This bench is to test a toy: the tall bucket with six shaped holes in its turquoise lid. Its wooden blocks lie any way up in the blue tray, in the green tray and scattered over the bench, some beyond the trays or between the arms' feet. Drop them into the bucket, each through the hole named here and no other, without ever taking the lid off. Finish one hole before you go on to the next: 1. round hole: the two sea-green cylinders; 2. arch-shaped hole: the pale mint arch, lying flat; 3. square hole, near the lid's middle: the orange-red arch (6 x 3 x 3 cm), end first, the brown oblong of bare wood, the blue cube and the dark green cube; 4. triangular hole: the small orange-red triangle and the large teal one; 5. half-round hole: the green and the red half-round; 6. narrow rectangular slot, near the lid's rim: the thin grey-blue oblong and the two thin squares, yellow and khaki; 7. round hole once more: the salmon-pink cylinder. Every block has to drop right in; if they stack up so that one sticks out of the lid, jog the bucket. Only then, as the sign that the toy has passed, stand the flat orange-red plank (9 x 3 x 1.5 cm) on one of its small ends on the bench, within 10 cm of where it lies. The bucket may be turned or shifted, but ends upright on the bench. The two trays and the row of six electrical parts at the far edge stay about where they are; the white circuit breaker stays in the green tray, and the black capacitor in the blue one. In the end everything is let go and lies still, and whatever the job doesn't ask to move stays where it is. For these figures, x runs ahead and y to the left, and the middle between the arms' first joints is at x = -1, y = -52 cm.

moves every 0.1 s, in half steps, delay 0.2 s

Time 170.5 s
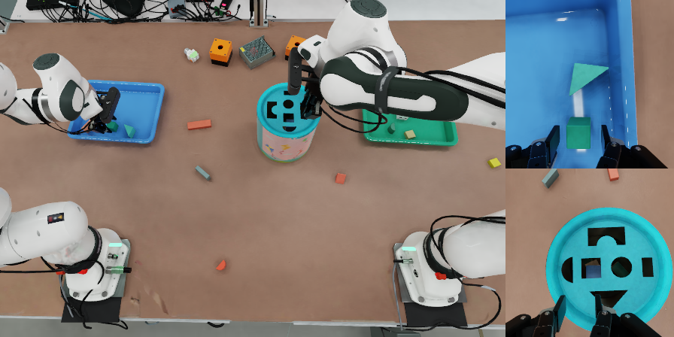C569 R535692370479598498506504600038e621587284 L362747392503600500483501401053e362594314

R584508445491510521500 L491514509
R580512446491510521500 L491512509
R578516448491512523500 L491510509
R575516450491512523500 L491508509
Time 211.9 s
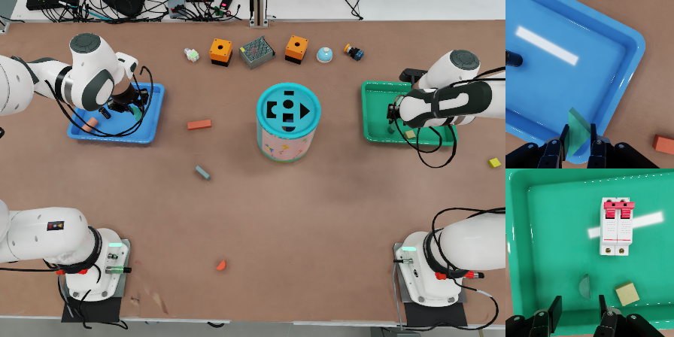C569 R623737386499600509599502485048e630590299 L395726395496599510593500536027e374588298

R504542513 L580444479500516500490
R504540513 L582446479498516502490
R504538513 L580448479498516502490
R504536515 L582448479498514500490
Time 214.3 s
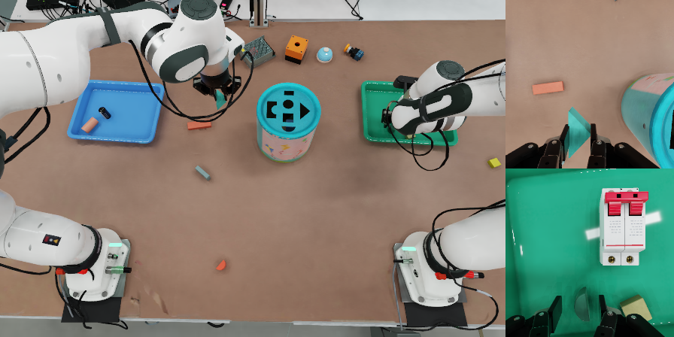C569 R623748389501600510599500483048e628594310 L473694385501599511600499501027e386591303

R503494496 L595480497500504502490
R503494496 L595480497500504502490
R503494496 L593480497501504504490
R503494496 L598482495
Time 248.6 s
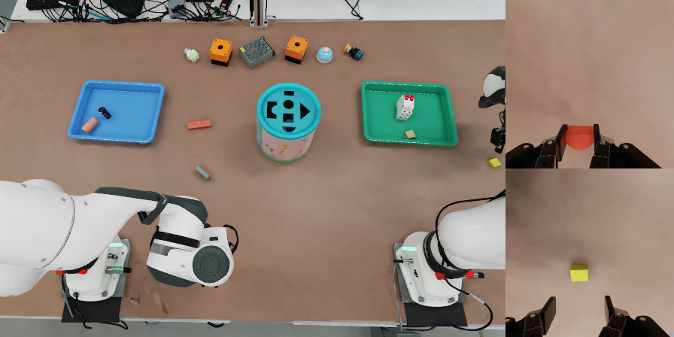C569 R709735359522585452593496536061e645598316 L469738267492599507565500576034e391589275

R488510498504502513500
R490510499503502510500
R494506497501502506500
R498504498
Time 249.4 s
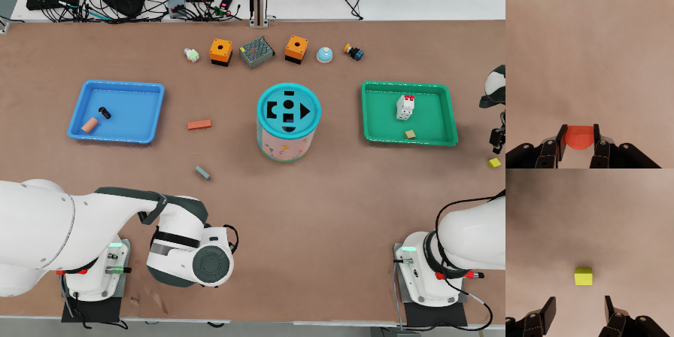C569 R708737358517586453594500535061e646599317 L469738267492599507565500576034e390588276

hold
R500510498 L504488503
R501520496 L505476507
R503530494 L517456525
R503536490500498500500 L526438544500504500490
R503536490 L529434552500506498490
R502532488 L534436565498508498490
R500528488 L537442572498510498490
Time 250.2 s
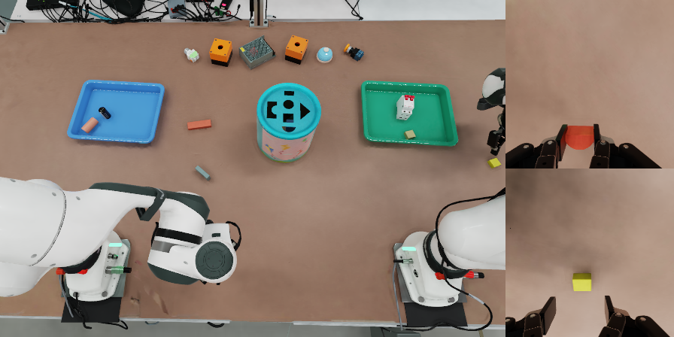C569 R709740358518586453594500535061e646600319 L471732269491599507566501575034e388588276

R500526488 L538448578498510498490
R498524488 L542452580498512500490
R496524487 L543456583500514500490
R496522487 L544458581500516500490
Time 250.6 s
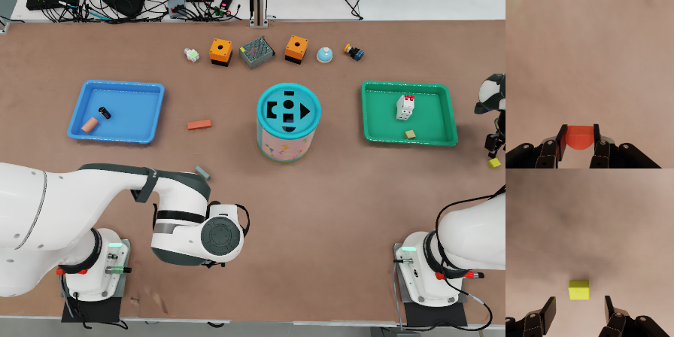C569 R710745358518586453593500536061e647602322 L476723279493600506570501571034e384587278

R494520487 L545460583500518498490
R493518489 L547462585500520498490
R491516489 L547466585502522500490
R491514489 L549468587502524500490
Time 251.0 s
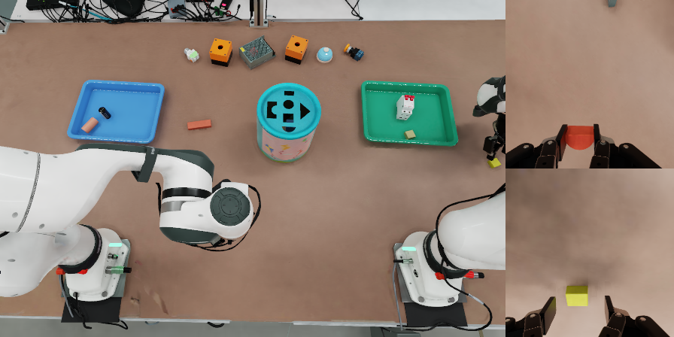C569 R710748357518586452593500536061e647604323 L482716289494600505577501564034e383587280

R491514489 L552472590502524500490
R491512489 L554478592504524503490
R491510491 L556482594504526503490
R491508491502502502500 L560486595504528503490
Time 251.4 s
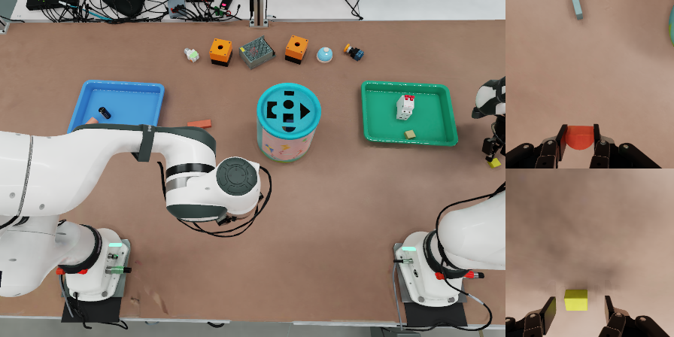C569 R711750357518586452593500536061e648605325 L487708300497600505585500553034e384587282

R489508490 L560488595504528503490
R491506491 L559490597504526503490
R491504493 L559490597504526503490
R489504492 L559490597504526503490
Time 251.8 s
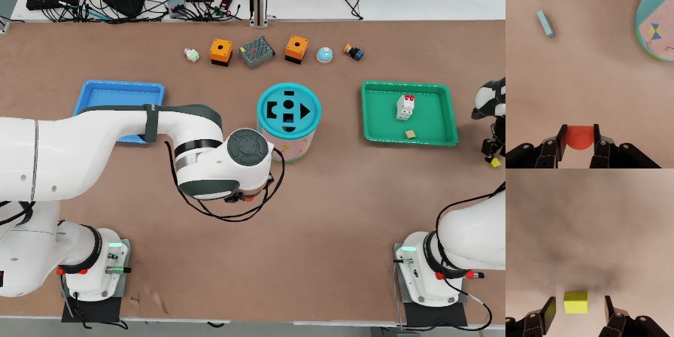C569 R711751356518586452594500535061e648605325 L493703312498600506592499540034e387588283

R489504492 L559492597503528505490
R489502492 L561492599503528505490
R489502494 L561494597505526505490
R491500495 L563496599506526503490
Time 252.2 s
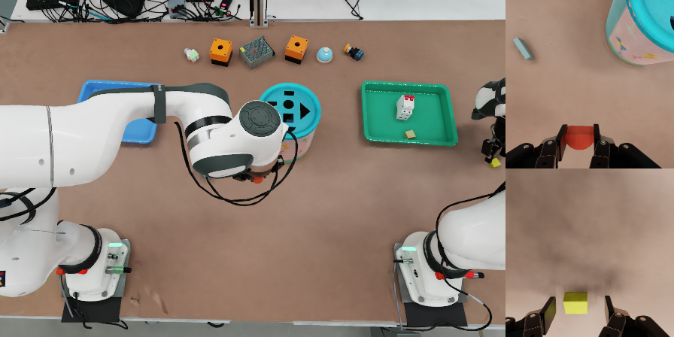C569 R711751356518586452594500535061e648605325 L500698324500600507597499525034e393590285

R494498497 L563498601506524503490
R496496499 L561500601503524505490
R498494500 L560504605503522505490e575542545
R498492500 L562506607503522505490e576548549
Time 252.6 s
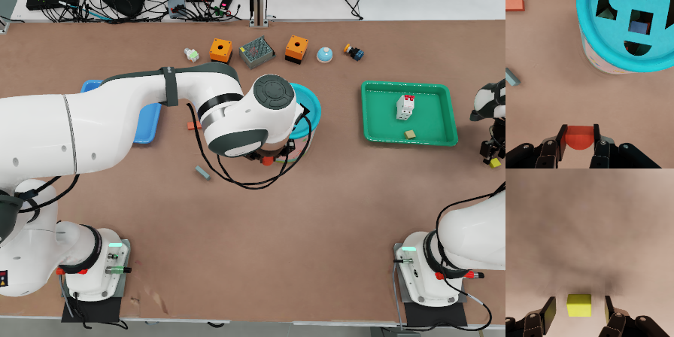C569 R710752355517586452594501535061e648605325 L507694336501600508599498510034e400592288

R498492500 L558510595503518505490
R498492500 L554516590503516505490
R498494500 L555520586503514505490
R498496498 L552524580504512503490
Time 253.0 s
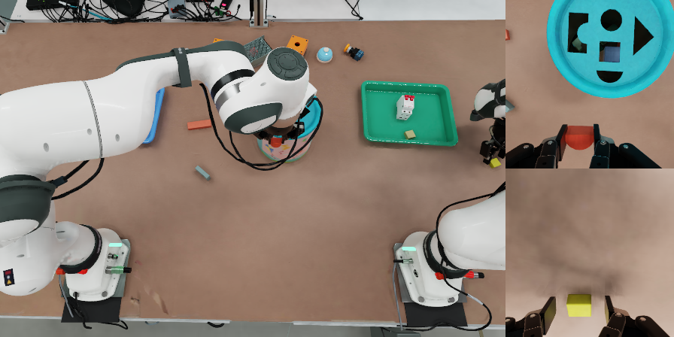C569 R710752355517586453594501535061e648605325 L513691349501600509600499498034e407596292

R498498498 L550528575502510502490
R498498498498502498460 L541534566502506502490
R500500498498500498460 L537538557
R500500500498500498460 L530540546
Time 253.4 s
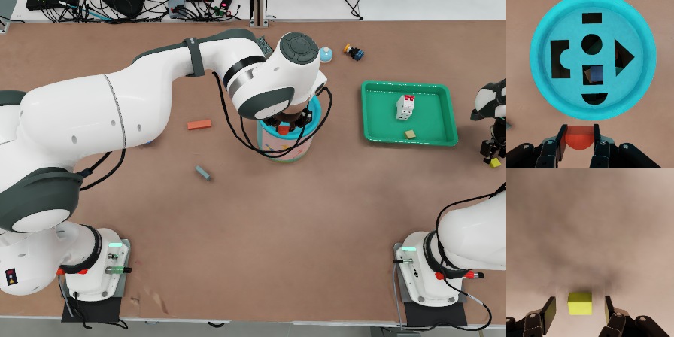C569 R709751355517587453594501535061e648604324 L519691358501599511600500491034e413601296

R500500500498500498460 L525542540
R502500500498500498471 L520542533
R502500498498500498472 L514540528
R502500498498500500472 L513538524
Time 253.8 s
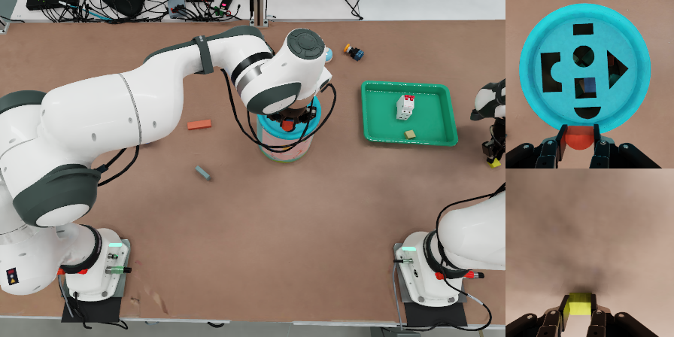C569 R709751355517587453594501535029e648604324 L521693362501599511599500490034e417604298

L511536522
L511534522
L511536522
R502494500 L511536524
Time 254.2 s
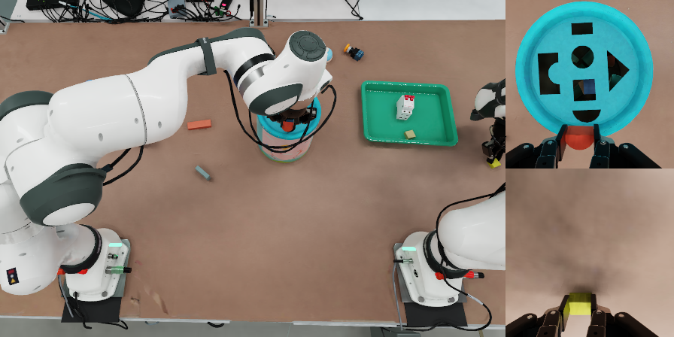C569 R709751355517587453594501535029e648604324 L522695362500599511599501490034e418605299

R504490503 L511538524
R504478503 L511538524
R503468505 L513538522
R503456505 L513536522
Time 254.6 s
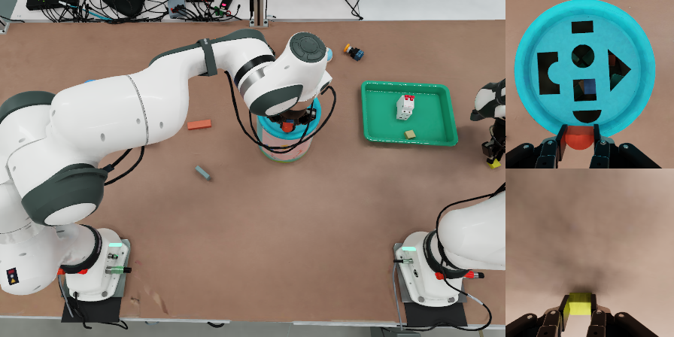C569 R709751355517586452594501534029e648604324 L522696362500599511599501490034e418605299

R505450505 L513534522
R505452505 L513532524
R506458503 L511530524
R506466501 L511528524
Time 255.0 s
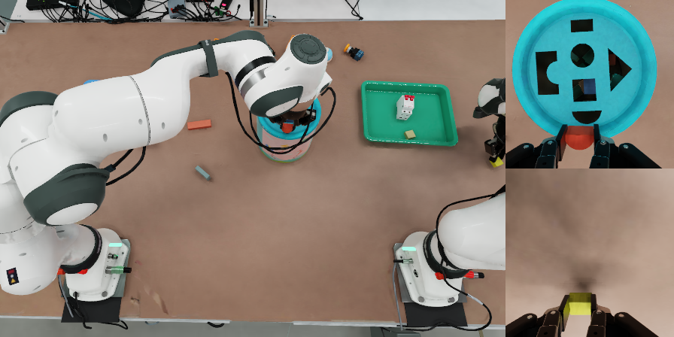C569 R709747355516586452594501533029e648602322 L522697362499599511599502490034e419606299

R506470501 L509526519
R506472499 L508518515
R506472499 L507508507
R508474499 L506498503
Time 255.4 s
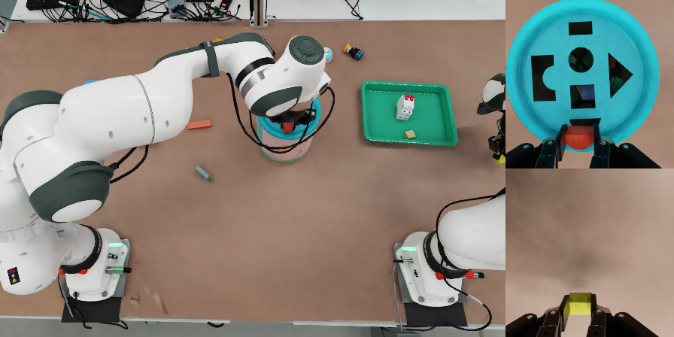C569 R709742355516587452594501533029e647600319 L522701364500599511600501490034e419607301

R508478499 L502496498
R508484499 L498496500
R508488499 L496496499
R508490497 L494498501
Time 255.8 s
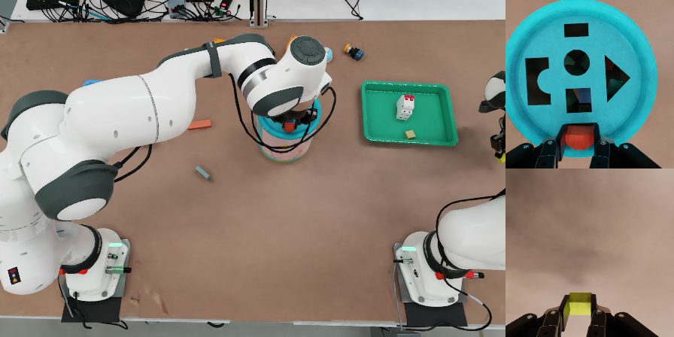C569 R708740356516587452594501533029e647599317 L524701365501599511600500490034e420608301

R508492497 L494498501
R506492499 L494498501
R504494499 L494498501
R502496498 L494498501
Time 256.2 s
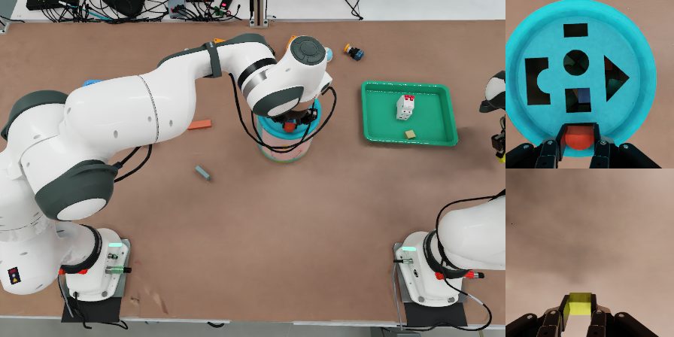C569 R709739355517586452594501534029e647599317 L524701365501599511600500490034e420608301

L494498501
L494498501
L494498501
L496498501
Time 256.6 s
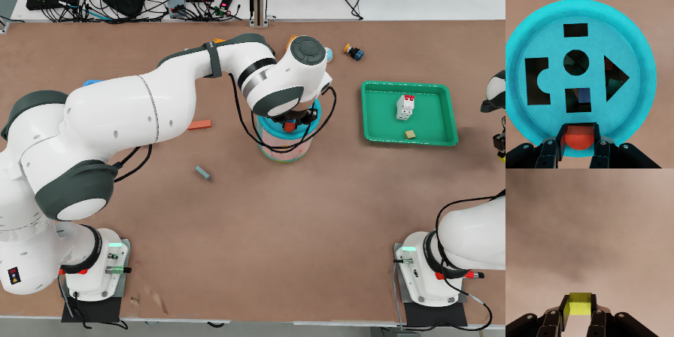C569 R710739355517586452594501535029e646599317 L524701365501599511600500490034e420608301

L496498501
hold
hold
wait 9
L500502498500498500490
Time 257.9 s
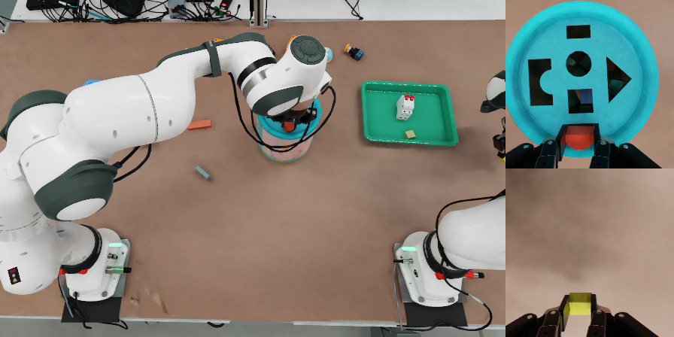C569 R710739355517586452594501535029e646599317 L523701365500599511600501491034e420608301

L502502500500494500490
L502502500500492500490
L504502503500490500490
L504504503500492500490
L503504505
L505504505
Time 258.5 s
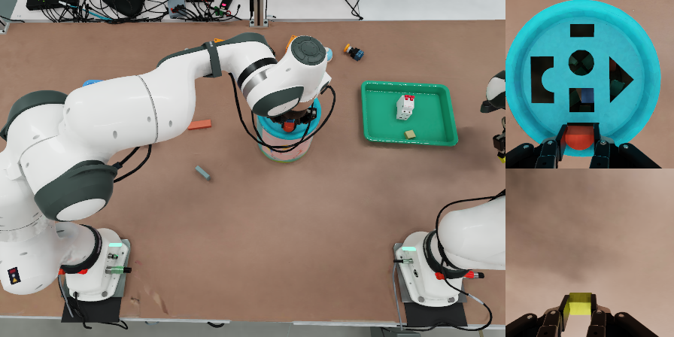C569 R710739355517586452594501535029e646599317 L523701365500599511600501495034e420608301

L505504505
L506504503
L506504503
L506504503
L506504503
L506504503
L506504501
L506502501
L506502501
L504500501
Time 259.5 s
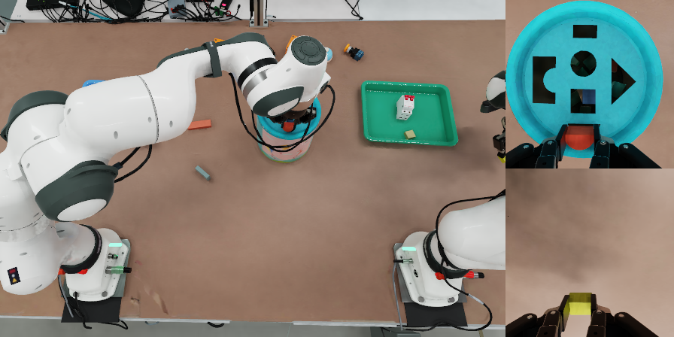C569 R710739355517586452594501535029e646599317 L523701365500599511600501496034e420608301

hold
hold
hold
hold
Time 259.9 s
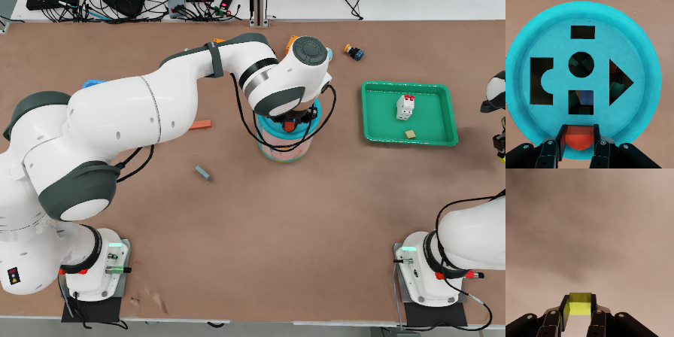C569 R710739355517586452594501535029e646599317 L524702366500599512600501496034e421609301

hold
L501500496
L501500496
L501500496
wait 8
L498502500
L498504500
L498506500
L500508500
L500510500
L500514500
L500514500
L500514500
L500514500
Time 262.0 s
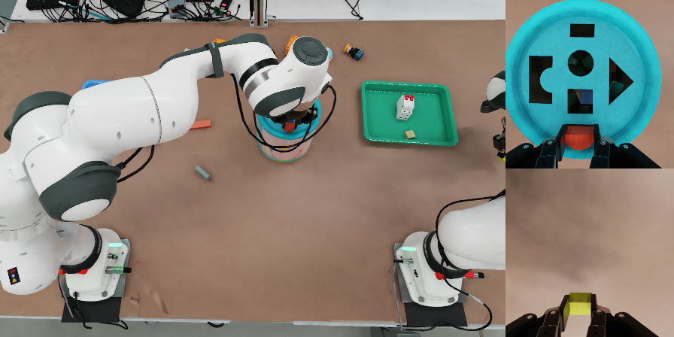C569 R710739355517586452594501535029e646599317 L524702365500599511600501496034e421609301

L500514502
L502512502
L502512502
L502510500
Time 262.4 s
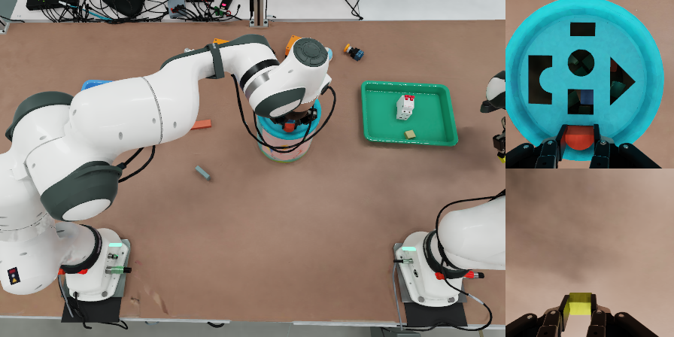C569 R710739355517586452594501535029e646599317 L523703365499599511600501496034e422609301

L502508500
L502508502
L502508502
L502508500
L502506500
hold
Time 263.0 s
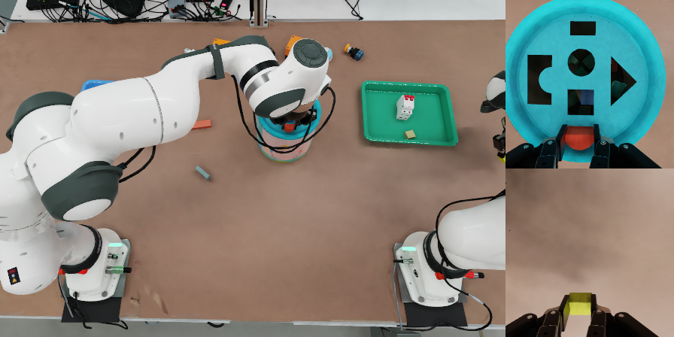C569 R710739355517586452594501535029e646599317 L523704365499599511600501496034e422609301

hold
hold
hold
hold
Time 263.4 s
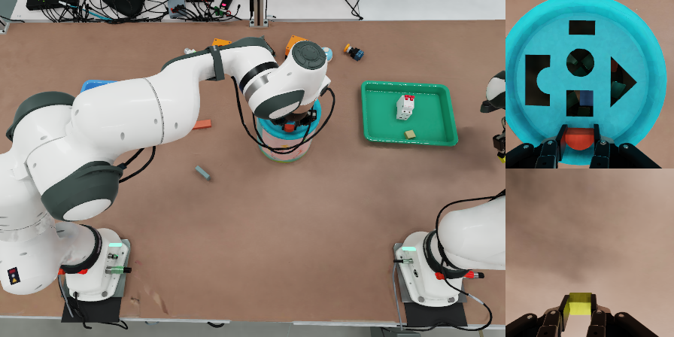C569 R710739355517586452594501535029e646599316 L524705365500599511600501496034e422609301

R492490503500498500490 L500498500500500500514
R483480504 L500498500500500500509
R458466512503494494490 L500498500500500500509
R437454518505492491490
R427450518506490489490
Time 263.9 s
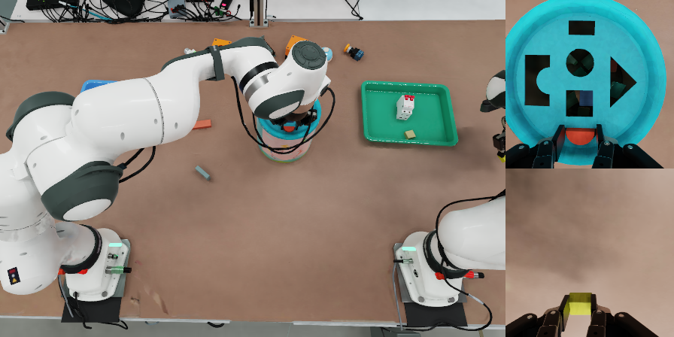C569 R709738356518587453594500535029e646598315 L524705365500599511600501496043e422609301

R414448521508490489490
R414450521508490487490
R414452521508492487490
R416454523510492485490 L500490500
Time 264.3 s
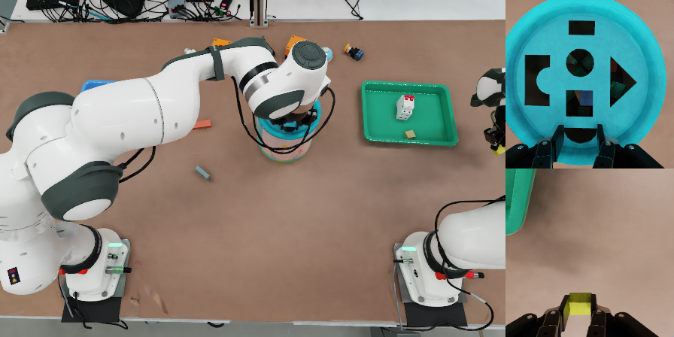C569 R699732361525587458592493539029e642594309 L524705365500599511600501496043e422609301

R416456525512492484490 L500484500
R418456525514492484490 L500478500
R418458527516492484490 L498466500
R417460529516494486490 L496458497
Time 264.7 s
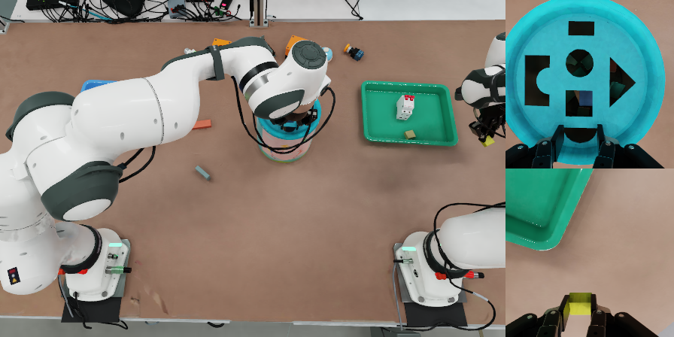C569 R687726366534588466589482542029e638590301 L524704366500599511600500496043e421609301

R419462529518494486490 L494452497
R419464531520494487490 L469452502
R417464531520494487490 L447456507497496504500
R417466531522494487490 L426460510497494504500
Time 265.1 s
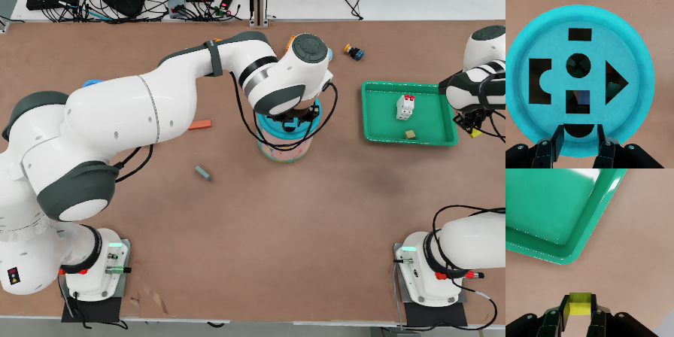C569 R674720371542588476586471543029e635588294 L525699366501599512600499496043e420608301

R417468533524494489490 L403468513497494504500
R415468533526494489490 L389476511497492504500
R417470533527496492490 L382482510495492503500
R415472531527496494490 L382486510498492502500
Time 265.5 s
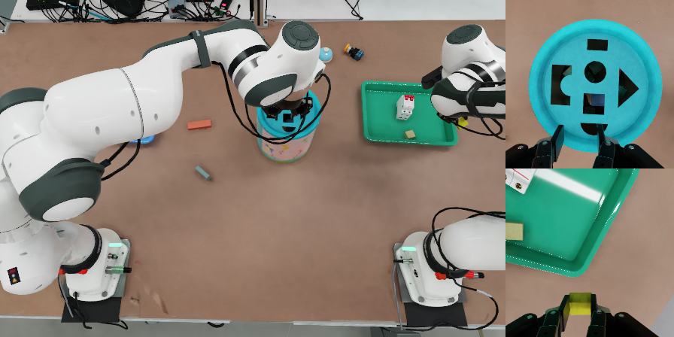C569 R662715377548587488582460541029e633587288 L517693368500599511600500500043e415604300

R413472531529496494490 L384488510498494502500
R413472531529496494490 L387490511500494500500
R411472528531496496490 L387492511500494500500
R409472528531496498490 L389492513500496500500
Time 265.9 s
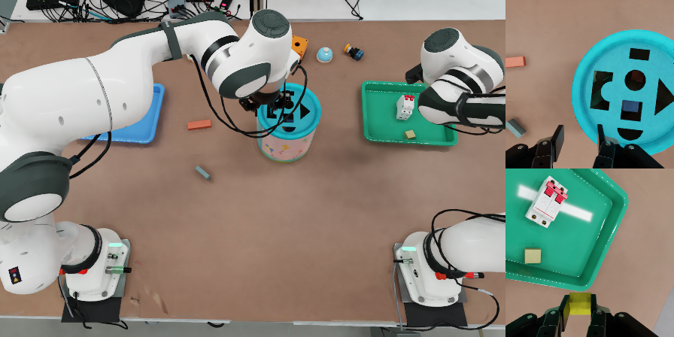C569 R649711382552585502580451535029e632586284 L502691370499600509600501506043e406597298

R412474526530496500490 L389492513500496502500
R410474524530498502490 L389492515502496502500
R410474524532498504490 L389492515502496502500
R410474522532498504490 L389492517502496500500
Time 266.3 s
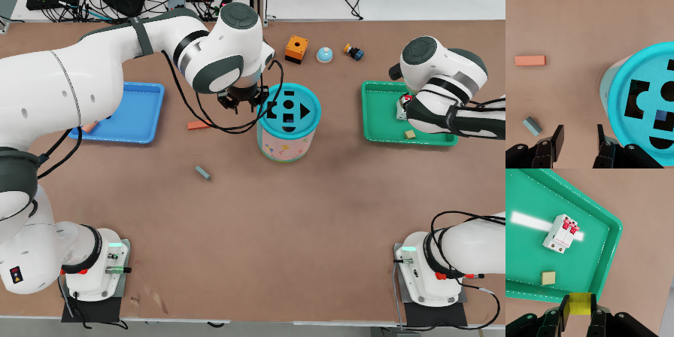C569 R635707387553583517578444528029e631586281 L488690372499600507599501512043e397593296

R408474520531498506490 L387492517502494500500
R407474518531498508490 L386492519504494501500
R407474518531498508490 L386492519504494503500
R405474515531498510490 L389492517504494503500
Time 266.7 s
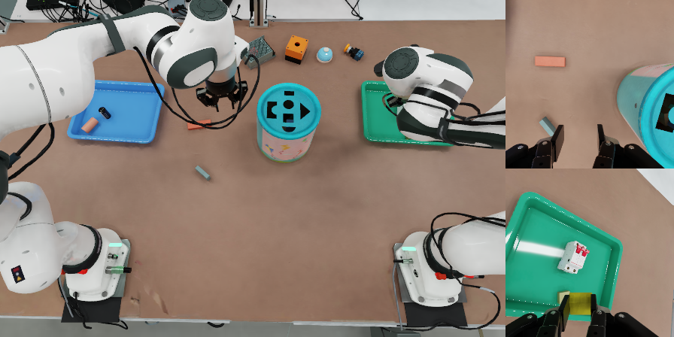C569 R621704390551580531580442518029e629586278 L474690375499600505598500519043e389590294

R403474513531498512490 L389492517504494503500
R403476513528498514490 L391492517504494503500
R403474513528496516490 L391492517504492501500
R403474513528496516490 L391492517504492501500
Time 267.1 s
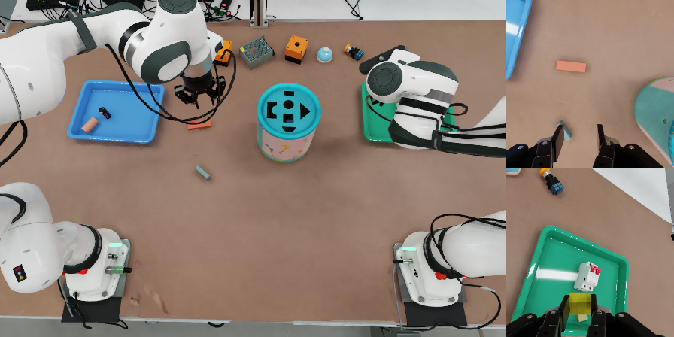C569 R607700392546576545583444509029e628586276 L459690377498600504597501526043e380588292

R403472513528498516490 L391492517504492501500
R402472511526498518490 L391494517504490501500
R397470512526496520490 L391494517504490503500
R395470514526496520490 L391494515504490503500e454496465
